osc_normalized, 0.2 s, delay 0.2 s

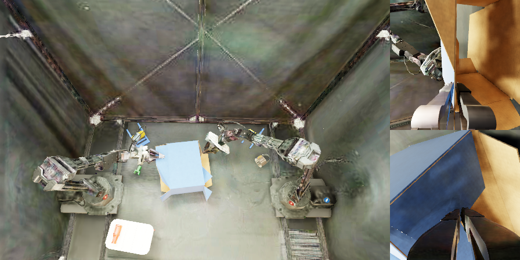R 211 -32 92, -14 70 -70, -30 -71 -64, 0. L 154 171 154, 14 -94 -29, -4 29 -96, 2. Camera -234 23 1239, 44 -1 -90, 2 -100 1

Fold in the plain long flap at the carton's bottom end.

[-0.078, -0.081, -0.110, 0.000, 0.000, 0.000, 1.00, 0.000, 0.000, 0.000, 0.000, 0.000, 0.000, 1.00]
